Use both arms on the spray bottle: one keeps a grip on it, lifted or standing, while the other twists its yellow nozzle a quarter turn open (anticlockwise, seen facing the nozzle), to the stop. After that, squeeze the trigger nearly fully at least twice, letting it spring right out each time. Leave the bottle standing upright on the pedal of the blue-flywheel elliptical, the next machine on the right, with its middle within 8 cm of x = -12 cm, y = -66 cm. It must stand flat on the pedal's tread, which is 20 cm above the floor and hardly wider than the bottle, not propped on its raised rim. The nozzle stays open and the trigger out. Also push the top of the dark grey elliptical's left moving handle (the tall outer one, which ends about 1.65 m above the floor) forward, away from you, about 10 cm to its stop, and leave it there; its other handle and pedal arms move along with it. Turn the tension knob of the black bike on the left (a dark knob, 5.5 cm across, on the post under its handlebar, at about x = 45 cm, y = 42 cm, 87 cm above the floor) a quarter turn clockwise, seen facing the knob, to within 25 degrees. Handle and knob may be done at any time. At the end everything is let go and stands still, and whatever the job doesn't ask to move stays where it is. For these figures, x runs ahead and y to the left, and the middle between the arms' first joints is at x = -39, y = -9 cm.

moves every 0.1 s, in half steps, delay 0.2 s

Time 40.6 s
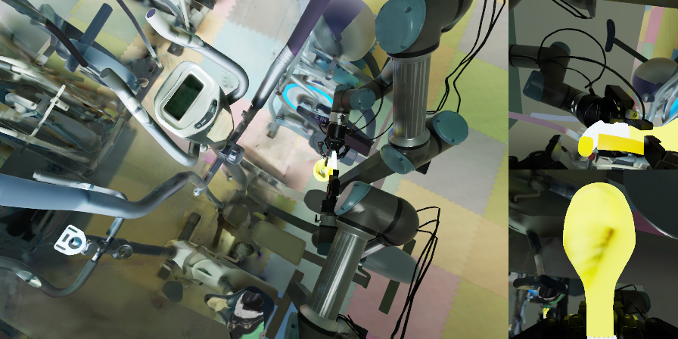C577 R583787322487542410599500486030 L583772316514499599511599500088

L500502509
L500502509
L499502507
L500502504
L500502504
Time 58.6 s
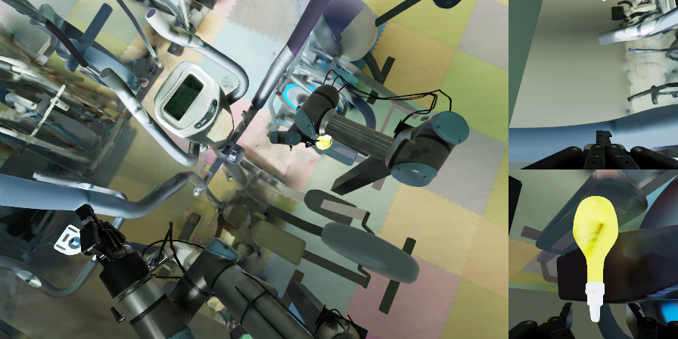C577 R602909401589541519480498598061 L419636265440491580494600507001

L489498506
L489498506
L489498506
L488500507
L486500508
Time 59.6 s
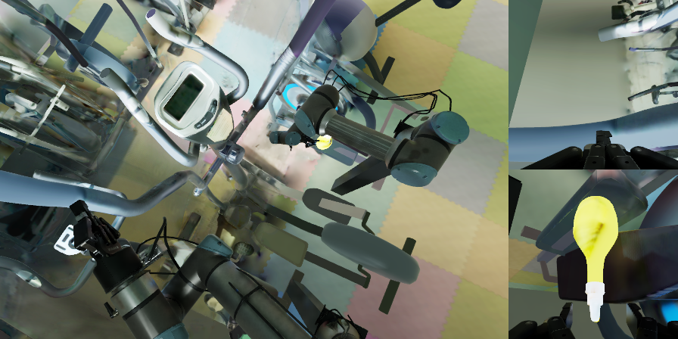C577 R602909401589541519480498598061 L416636267440491580494600507001

L462502523
L459504525
L457504526
L459504525
L459506525
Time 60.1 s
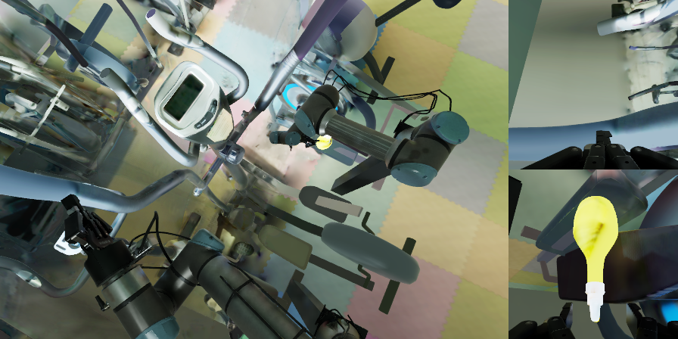C577 R602909401589541519480498598061 L411636270440491580494600507001

L459506525
L458506528
L460506527
L466506521
L473504517
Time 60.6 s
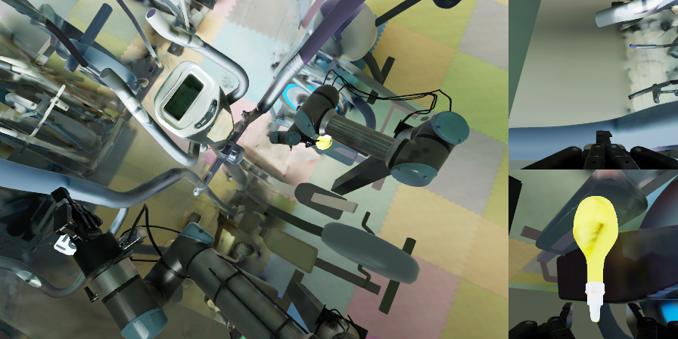C577 R602909401589541519480498598061 L405637274440491580494600507001

L480504513
L485502510
L489502508
L490502508
L492502507
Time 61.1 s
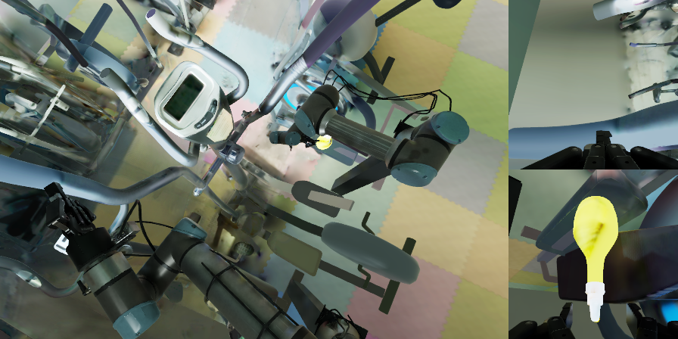C577 R602909401589541519480498598061 L401638276440491580494600507000

L494502506
L494502506
L494502506
L496502505
L496502505
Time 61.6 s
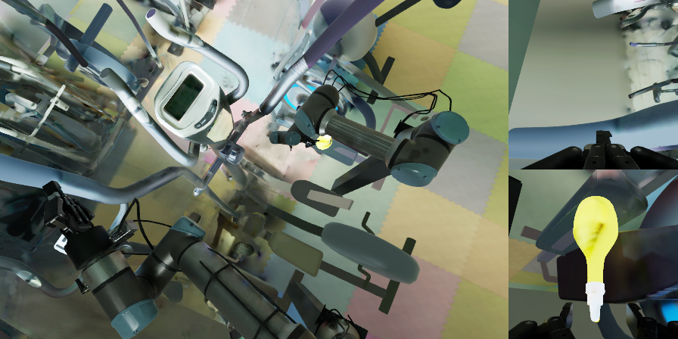C577 R602909401589541519480498598061 L400638277440491580494600507000

L495500503
L496500505
L496500505
L494502506
L500500500
hold
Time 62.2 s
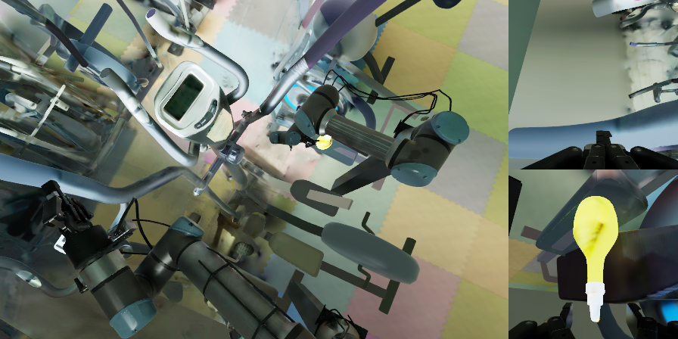C577 R602909401589541519480498598061 L399638277440491580494600507000

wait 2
L512486493
L525474484
L552446467
L577420453
L568430458
L552446469
L532468480
L518482490
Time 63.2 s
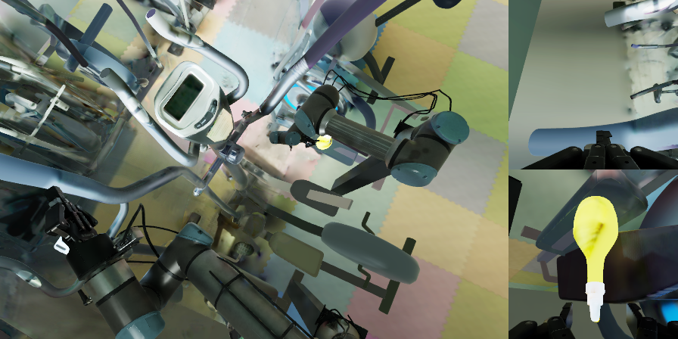C577 R602909401589541519480498598061 L407631272440491580494600507000

L509490495
L505494497
L502496499
L502498499
L500498500
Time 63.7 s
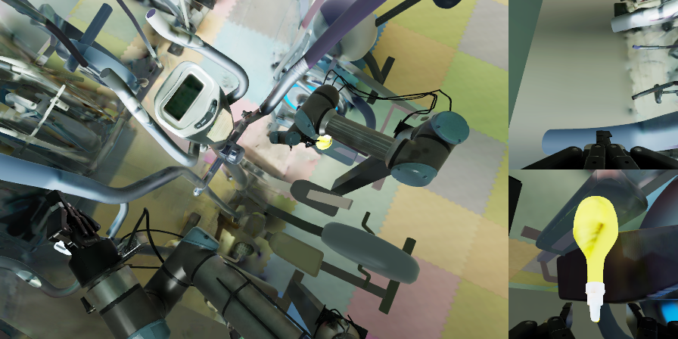C577 R602909401589541519480498598061 L409628271440491580494600507000

hold
hold
hold
hold
hold
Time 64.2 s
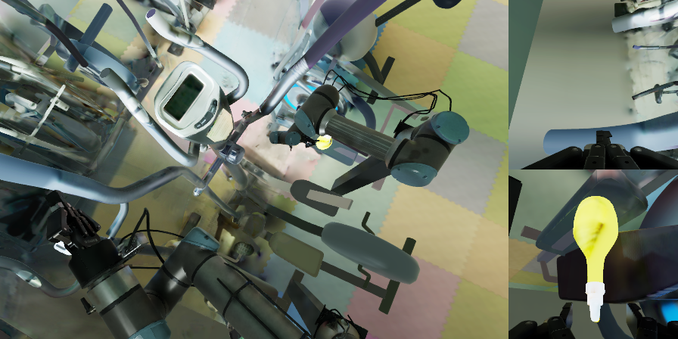C577 R602909401589541519480498598061 L410628270440491580494600507000

hold
hold
hold
hold
hold
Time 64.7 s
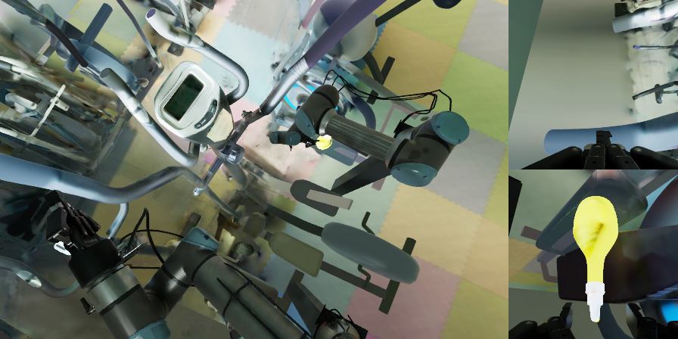C577 R602909401589541519480498598061 L410628270440491580494600507000

hold
hold
hold
hold
hold
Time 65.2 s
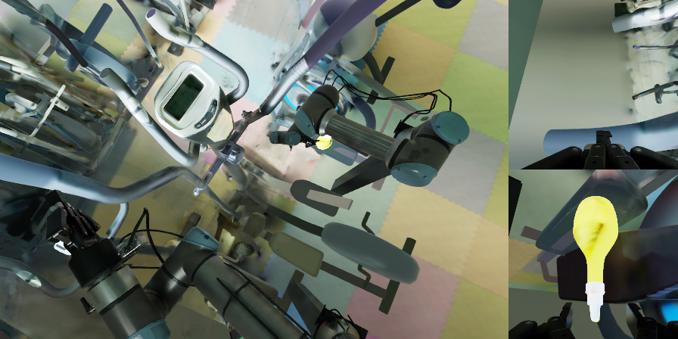C577 R602909401589541519480498598061 L410628270440491580494600507000

done
